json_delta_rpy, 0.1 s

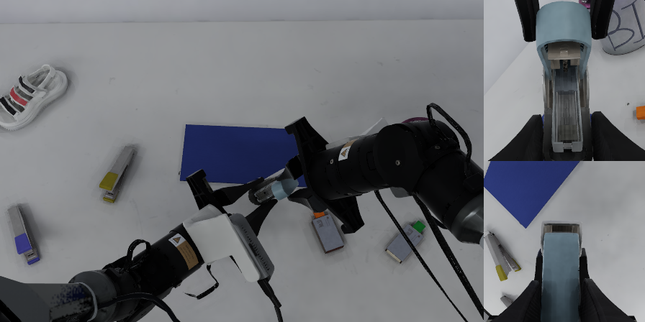R 312 -57 164, 23 46 -86, -74 -49 -46, 22. L 320 -17 108, 65 -72 -25, -73 -50 -46, 27. Camera 1 8 868, 44 0 -90, -1 -100 0

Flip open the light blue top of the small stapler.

{"right": {"position": {"x": 3.9, "y": -4.3, "z": -0.9}, "grip": 0.22}, "left": {"grip": 0.17}}
